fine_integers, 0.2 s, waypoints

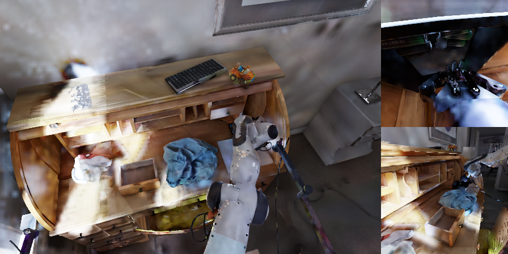R 757 -470 228, 64 11 -76, 1 99 15, 18. Camera 67 37 1334, 57 -17 -80, -27 -96 1
75700,-46953,22793,783,24412,1864,1823

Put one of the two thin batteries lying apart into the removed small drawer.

75018,-47171,22516,203,24669,477,1833
